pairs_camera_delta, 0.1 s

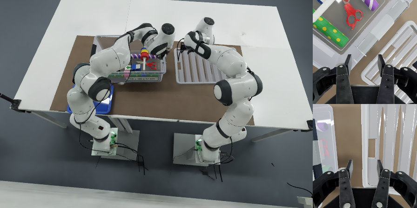R 225 -408 1244, -25 22 94, 97 9 24, 50. L 56 -352 1157, -1 11 99, 71 -70 8, 49. Camera 1171, 1 -39 -92

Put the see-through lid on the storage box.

R: position x=+83 y=+14 z=+14 rotation rx=+1.5 ry=+0.6 rz=-1.4 grip=-1 | L: position x=+91 y=-34 z=+40 rotation rx=+3.8 ry=+4.4 rz=+15.1 grip=+1
